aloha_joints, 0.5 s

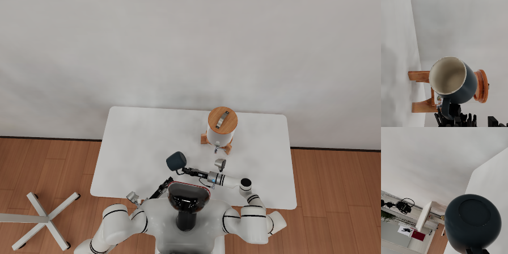R joints -4 108 -120 -78 122 51 -52, 261 17 159, 30 93 -19, 35 -30 -89, 15. L joints 30 -96 145 76 0 61 -95, 199 91 183, 74 -67 0, 0 0 100, 44. Camera -20 -36 1354, 41 2 -91, 0 -100 -2
[0.531, -1.677, 2.525, 1.319, -0.001, 1.069, -1.650, 0.74, -0.069, 1.889, -2.100, -1.353, 2.125, 0.896, -0.905, 0.25]

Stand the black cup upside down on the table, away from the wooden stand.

[0.534, -1.672, 2.525, 1.318, -0.001, 1.073, -1.650, 0.74, 0.138, 1.804, -2.173, -1.441, 1.910, 0.764, -0.840, 0.00]
